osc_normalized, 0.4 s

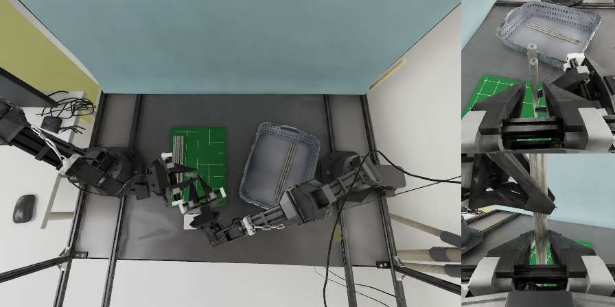R -44 117 146, 92 39 12, 38 -92 3, 18. L -38 113 194, 31 -83 -46, -95 -28 -12, 21. Camera -141 -5 809, 27 1 -96, 2 -100 0

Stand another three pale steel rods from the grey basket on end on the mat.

[0.002, 0.001, 0.000, 0.002, 0.002, -0.001, 0.64, 0.001, 0.000, 0.002, 0.000, 0.000, 0.000, 0.40]
